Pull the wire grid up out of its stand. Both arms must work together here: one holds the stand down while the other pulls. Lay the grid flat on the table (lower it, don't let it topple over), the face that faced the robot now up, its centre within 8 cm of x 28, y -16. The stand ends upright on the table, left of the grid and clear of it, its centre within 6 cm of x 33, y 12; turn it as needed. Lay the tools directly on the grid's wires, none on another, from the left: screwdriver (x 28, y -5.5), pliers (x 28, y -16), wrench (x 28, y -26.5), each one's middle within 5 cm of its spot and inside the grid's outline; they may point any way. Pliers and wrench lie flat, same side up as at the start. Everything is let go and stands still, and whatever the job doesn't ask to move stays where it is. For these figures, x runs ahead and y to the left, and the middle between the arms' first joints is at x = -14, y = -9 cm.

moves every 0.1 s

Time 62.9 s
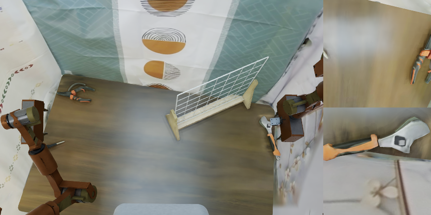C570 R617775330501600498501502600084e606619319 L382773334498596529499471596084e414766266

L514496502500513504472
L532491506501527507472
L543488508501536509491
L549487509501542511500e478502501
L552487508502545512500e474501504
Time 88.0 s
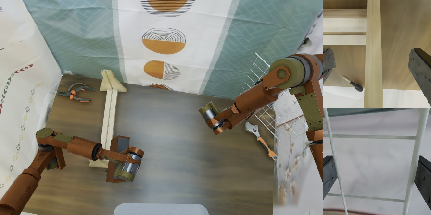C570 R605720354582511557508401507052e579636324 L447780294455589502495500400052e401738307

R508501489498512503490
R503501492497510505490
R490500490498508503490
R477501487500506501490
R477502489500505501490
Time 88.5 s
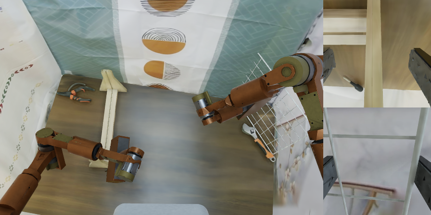C570 R601720349589515543513401508052e581636324 L447780294455589502495500400052e401738307

R480501492499504502490
R498498500498504506490
R516495508497504510490
R528490504497502510490
R534487499497500508490
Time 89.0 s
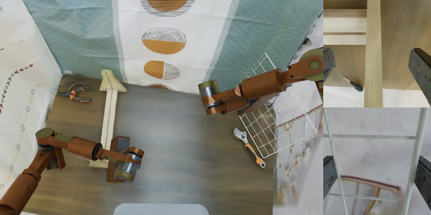C570 R605718349588530537527405513052e589630323 L447780294455589502495500400052e401738307

R524489490498500504490
R512491482
R500493483501500498490
R493494486502500496490
R495498493
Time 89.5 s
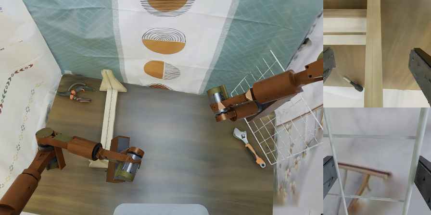C570 R609713341589528537526404512052e593625321 L447780294455589502495500400052e401738307

hold
hold
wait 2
R503500495499503499490e497501500
R510501481499510495490e488505501
R516501466500517490490e478510502
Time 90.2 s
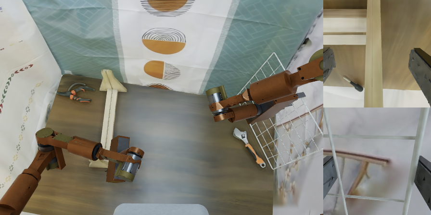C570 R612713335593524527522403510052e590626321 L447780294455589502495500400052e401738307

R516498458501521487490e470513501
R510494458503521487490e470513500
R503493465504518488490e474512499
R500496478502511492490e483508499
R499498493501504497490e493503499
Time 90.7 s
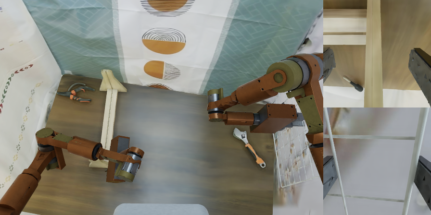C570 R615711318600505498505400502052e577632321 L447780294455589502495500400052e401738307

hold
hold
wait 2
R502501498
R504501497500499500490
R504508498
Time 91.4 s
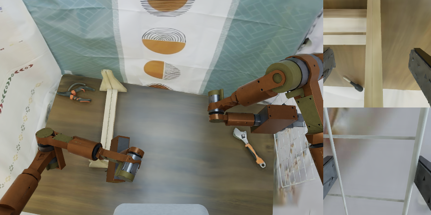C570 R616712317600504498504400501052e577632322 L447780294455589502495500400052e401738307

R505516499500499501490
R504517499500499502490
R502516499500500503490
R500511500500501505490
R499507501500501506490
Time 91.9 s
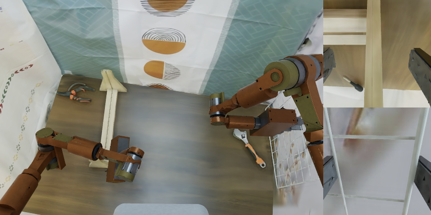C570 R617719317599510498510401501052e578636323 L447780294455589502495500400052e401738307

R496504502500501506490
R493502502500501507490
R490502502500501507490
R488502502500501507490
R486503501500502507490
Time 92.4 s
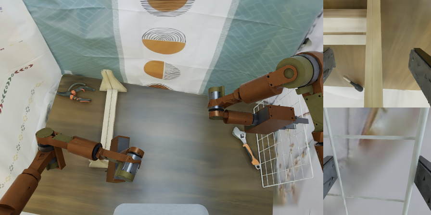C570 R613721318597522497522403501052e581631322 L447780294455589502495500400052e401738307

R485503501501502507490
R483505501501501507490
R482505502500501507490
R481506502500502508490
R480506502501502508490
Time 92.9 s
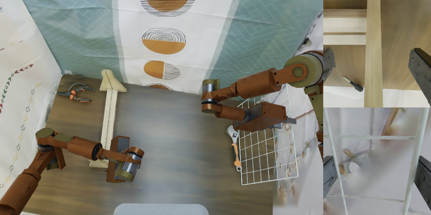C570 R603723319593535494535406499052e582629321 L447780294455589502495500400052e401738307

R480507503501501508490
R480508503501501508490
R480509503500501508490
R480509503500501508490
R480510503501501508490
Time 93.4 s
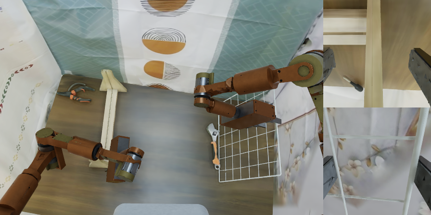C570 R593728321587549493549413497052e582628321 L447780294455589502495500400052e401738307

R479510503501500508490
R478510503500499508490
R478511503500499508490
R477511503501498507490
R476511503501498507490
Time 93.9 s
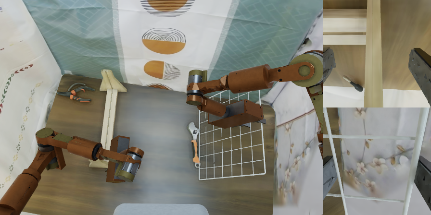C570 R581733322579561495561421497052e581629321 L447780294455589502495500400052e401738307

R475512504500498508490
R475512504500498507490
R475512504500499507490
R475513504500500508490
R475514505501500507490
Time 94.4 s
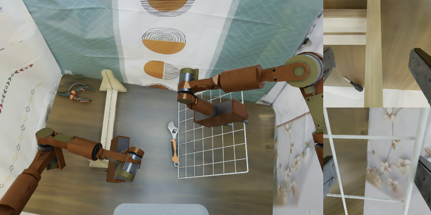C570 R568740325570571496571430498052e578632321 L447780294455589502495500400052e401738307

R474514505501500507490
R472514504500499507490
R472514504500499507490
R472514503500499507490
R471514503500499507490
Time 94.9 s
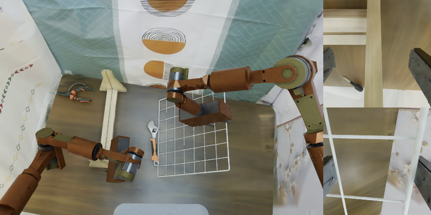C570 R553748327561579498580439500052e574637322 L447780294455589502495500400052e401738307

R472512503500499506490
R474511503500499505490
R478509503500500504490
R480508503500500503490
R484505503
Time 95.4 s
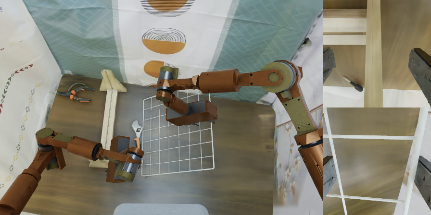C570 R541752329554584498584446501052e569642322 L447780294455589502495500400052e401738307

R488502503
R494501502
R498501500
hold
hold
R500502501501500502490e502498500
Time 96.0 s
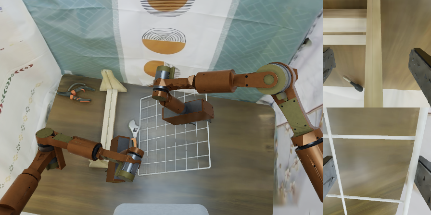C570 R538753329554584499584446501052e567642321 L447780294455589502495500400052e401738307

R503508502501500503490e505495500
R508514504500499505490e507493501
R512519506499499507490e510490501
R516522508500500508490e512488501
R520523509501500509490e513486500
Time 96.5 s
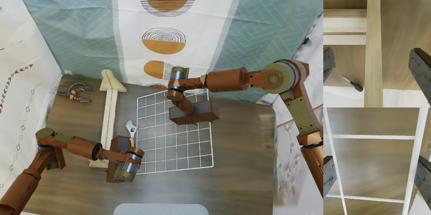C570 R542762332542591499591458502052e571638321 L447780294455589502495500400052e401738307

R523522508501501509490e514485500
R524519509501502509490e514485499
R524516508501503509490e514485499
R523513507501503509490e513487499
R520509508502502507490e511488498
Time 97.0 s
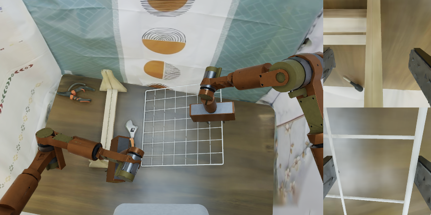C570 R556772336527596500596473497052e578631321 L447780294455589502495500400052e401738307

R516505506502502505490e508491499
R509503503501501503490e505495499
R504501501e501498500
hold
hold
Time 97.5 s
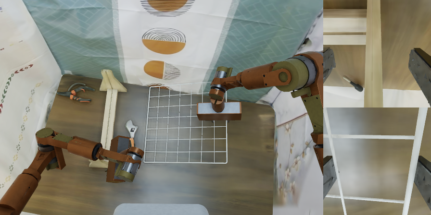C570 R560773337523597501597477494052e580629321 L447780294455589502495500400052e401738307

hold
hold
R499504498500499501490e498501500
R498514490499499503490e494505501
R498525482497498506490e490510502
R498533476496497508490e485513502
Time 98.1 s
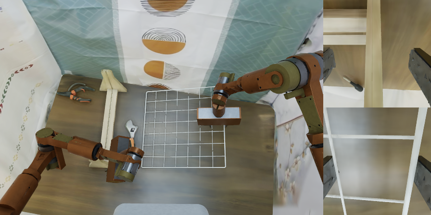C570 R558780332515599499599484497052e577631321 L447780294455589502495500400052e401738307

R500536473497498508490e482516502
R502534473499499508490e481517501
R503529477500499508490e481517500
R504523482500499507490e483515500
R505516488501498505490e487512500
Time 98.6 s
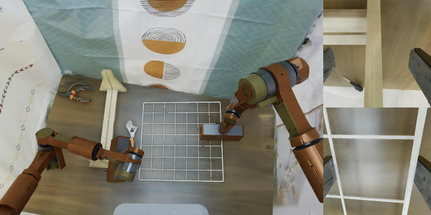C570 R558796321499600500600501498052e568639321 L447780294455589502495500400052e401738307

R504509493e492508500
R502504496e497503500
R502501499
R502500499
hold
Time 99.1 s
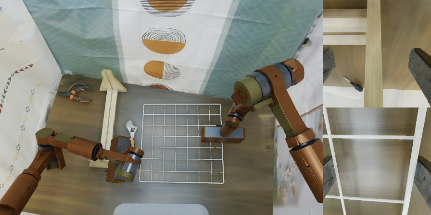C570 R558797321498600500600502498052e566640321 L447780294455589502495500400052e401738307

hold
hold
R501500499500499500514 L512496499500500500510
R501501500500499500511 L524492499500500500510
R501501500500501500505 L528491500497511496500
L526492501494522493500
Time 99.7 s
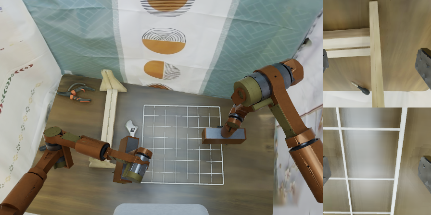C570 R560797320499600499600501500063e567640321 L456777294458591504483497402062e408735308

R500487501 L524496506494527493500
R501475501 L523499510494529493500
R506473502500513500500 L519502515495529494500
R511474503500525500500 L515504519496530494500
R517479504501531500500 L512507521498530494500
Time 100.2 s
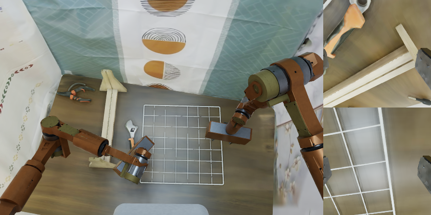C570 R563786320500600500597500475063e573630320 L467778301475596513431492428062e407727314

R521483504501533500500 L510508522499529494500
R525488504500533500500e525488502 L509509522499529495500
R526492503500534501500e527492504 L509509522500530496500
R527494503500533501500 L508509522502529497500
R528495503500533500500 L508508521502528497500e482494504
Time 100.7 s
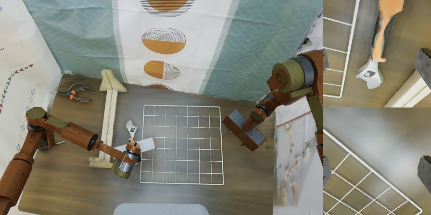C570 R577780321499600500563500422063e583624320 L473783312494597523403499477062e398720319

R527495503500532500500 L504504512501516499500e489500500
R525496502500530500500 L500501502
R514498501500517500500
R503500501500504500500
hold
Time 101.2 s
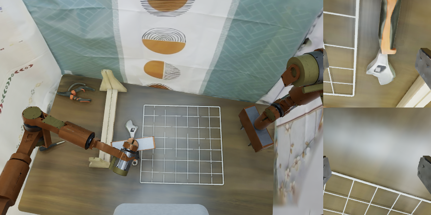C570 R586779322500600500534500406063e590622320 L473783315496597524401500485062e395720319

hold
hold
L495509503500499500488
L491517506500499500488
L488523506
L488528507500499500500
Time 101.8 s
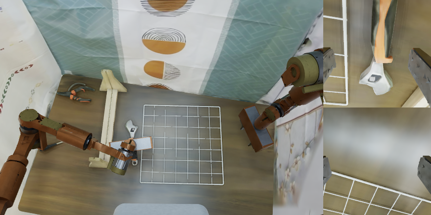C570 R586779322500600500534500406063e590622320 L470791316496597524401500485052e391723318

L493525504
L498519501
L500515500
L499513499e498510493
L499507500500500500460e498508495
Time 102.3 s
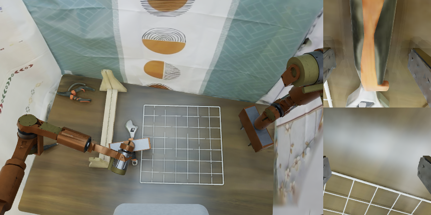C570 R586779322500600500534500406063e590622320 L468800317496597524401500484042e388727315

L500502499500500500460
L500500500500500500469
L500500501500500500469
L500500500500500500469
L500489500
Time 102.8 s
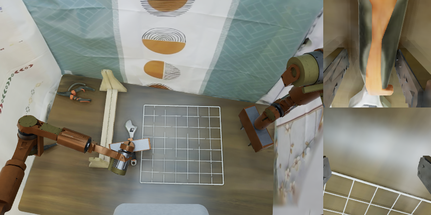C570 R586779322500600500534500406063e590622320 L468800317496597523401499484032e388727315

L500479500
L500476501
L500476501
L501486501
L501496501
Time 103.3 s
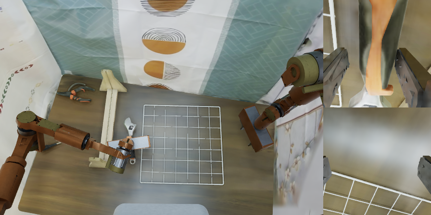C570 R586779322500600500534500406063e590622320 L468791317496597523401499484032e389723317

hold
hold
L512499502500505500490
L523498503500510500490
L539498504500516500490
L550498505500521500490
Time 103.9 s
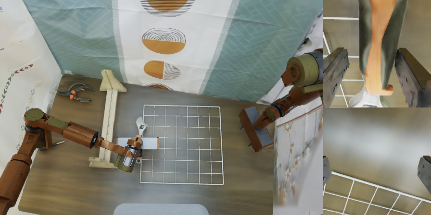C570 R586779322500600500534500406063e590622320 L480790318500597523400499503032e398721319

L558496507501524499490
L561496507501526499490
L565497506500527500490
L565497506500526500490
L563500507500526499490
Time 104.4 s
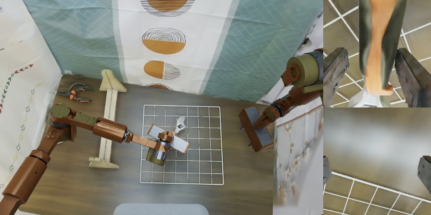C570 R586779322500600500534500406063e590622320 L514790321512597520414500552032e422713319

L563502506500526500490
L554509504500515500490
L544515503500504499490
L525518501
L509518500
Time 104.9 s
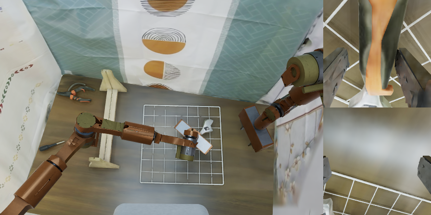C570 R586779322500600500534500406063e590622320 L536796323516597517426500567032e440711312

L503513498e506501496
L501508499e504498499
L500503501
hold
hold
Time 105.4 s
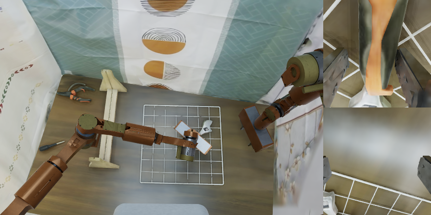C570 R586779322500600500534500406063e590622320 L536799324516597517425500567032e441711312

hold
L501500500500500500519
L500500500500500500519
L500500499500500500511
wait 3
L500488500
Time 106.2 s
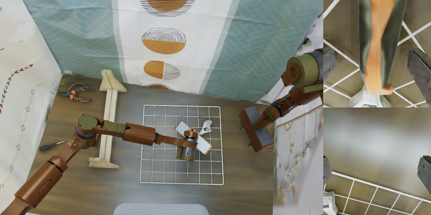C570 R586779322500600500534500406063e590622320 L536798324516597518426500567051e441711312

L500476500
L498476506506508499500
L495480512512516498500
L488479519518526497500
L483477524522535497500
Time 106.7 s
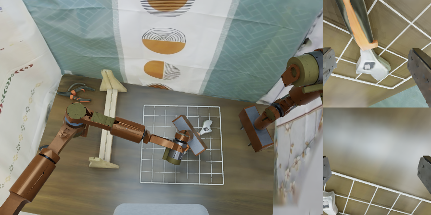C570 R586779322500600500534500406063e590622320 L533786328527591530450486586051e431704319

L477485525521537499500
L473491525520537501500
L472497521518534503500
L469502519515530505500
L467504515510525507460e476459513
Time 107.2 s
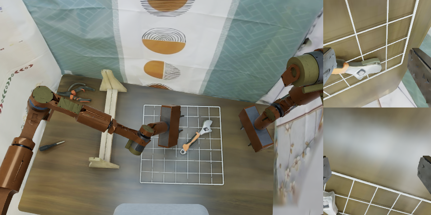C570 R586779322500600500534500406063e590622320 L519784339546582534512456589040e409694329

L465504514507521508460e486449512
L462501517505516509471
L461501516503511510485
L456501515501507510500e500450503
L453500515499504511500e508441500
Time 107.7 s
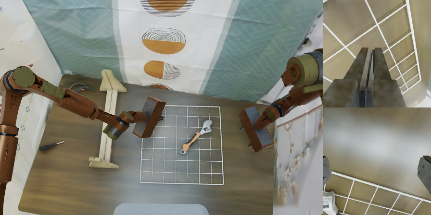C570 R586779322500600500534500406063e590622320 L494786346536589527543458580000e405666332

L448496517499502511500
L445495514498501511500
L439497512497499511500e518445490
L434496513497496511500
L432496512496492511500
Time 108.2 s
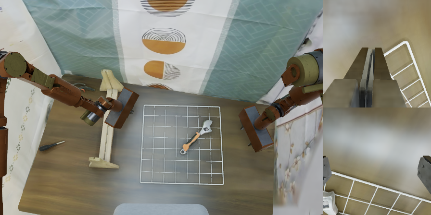C570 R586779322500600500534500406063e590622320 L463786351517596522547472584000e411643328

L429497512495488510500e530464485
L430497514495485509500
L430498515495483508500
L439497518497481505500e537497488
L445496520498480503500e521505496
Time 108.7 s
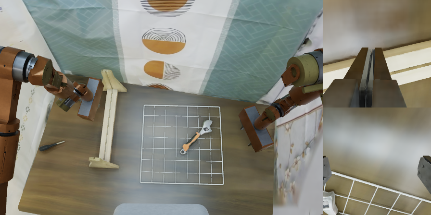C570 R586779322500600500534500406063e590622320 L427786358498599515520486597000e430634321

L453496519498481500500
L462496518498482498500
L470497516499484497500
L475497515499486497500
L484499510499489497500
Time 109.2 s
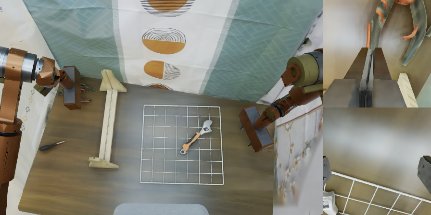C570 R586779322500600500534500406063e590622320 L410784368498599512489488599000e430637323

L486499508500492497500e483500506
L493500504500496498500e486498504
L498500501
hold
hold
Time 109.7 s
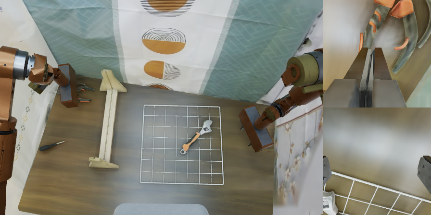C570 R586779322500600500534500406063e590622320 L407784369500599512484489598000e426638325

hold
L498507503500487499500
L496513505500474497500
L495517505500472497500
L495518506500473497500
L496519504500486498500e494518507
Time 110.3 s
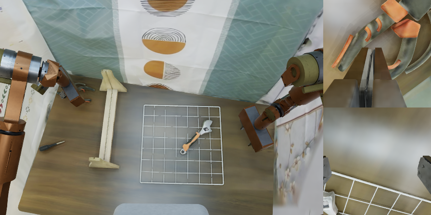C570 R586779322500600500534500406063e590622320 L406791372500599512444490582000e429646326

L497520503e489516507
L498516501
L499512500
L500506500
hold
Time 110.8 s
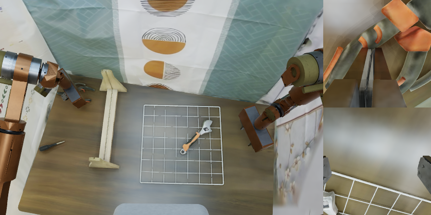C570 R586779322500600500534500406063e590622320 L405797372500599511443490582000e427652328

hold
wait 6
L500503500
L500504500
L500503499
hold
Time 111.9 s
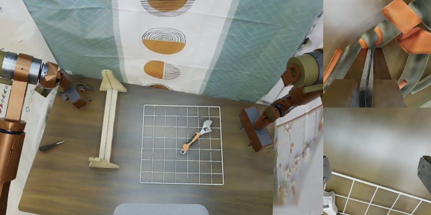C570 R586779322500600500534500406063e590622320 L405798373500599512443490582000e426652328

L502500495
L504500489
L503500492
L503501492
L504502489
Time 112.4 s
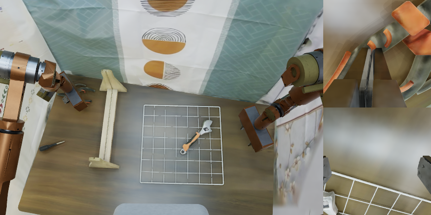C570 R586779322500600500534500406063e590622320 L406798369499599513443489582000e426650328

L504501489
L504501489
L503501493
L502500494
L502500492
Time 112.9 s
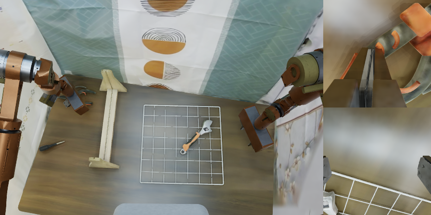C570 R586779322500600500534500406063e590622320 L408798365499599513443489582000e424648328

L503500492
L503500493
L502501494
L502501495e491497502
L502500495e490497501
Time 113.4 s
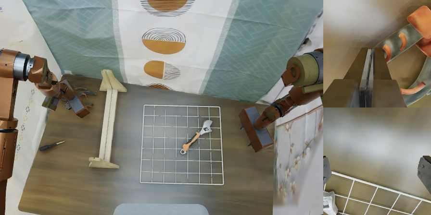C570 R586779322500600500534500406063e590622320 L409798362499599513443489581000e421646328

L501500495
L501501496
L502501496
L501500496
L501500496
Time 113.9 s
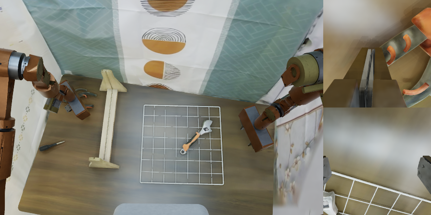C570 R586779322500600500534500406063e590622320 L410798360499599512443490582000e419645328

L501500497
L501500497
L501500497
L501500498
L501501498
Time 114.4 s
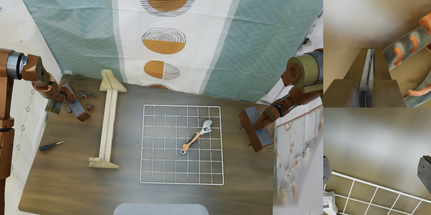C570 R586779322500600500534500406063e590622320 L410799358500599512444490582000e419645328

L501501498
L501501498
L501501497
L500501497
L500501497
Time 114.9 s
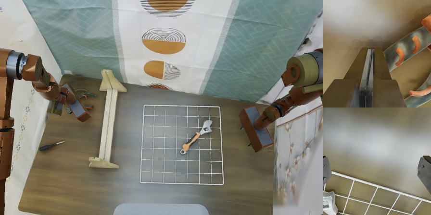C570 R586779322500600500534500406063e590622320 L411799358500599512443490581000e419645328

L501501497
L500501498
Le496500501
L500500498
hold
